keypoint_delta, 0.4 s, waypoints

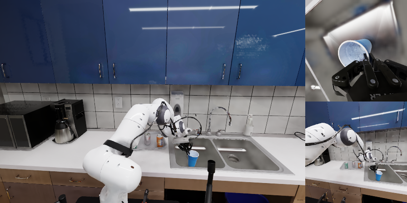R 300 744 1033, 34 93 -14, -85 37 37, 10. Camera 736, 0 27 96, 100 0 0

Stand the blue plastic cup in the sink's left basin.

R499505502500499500508496496
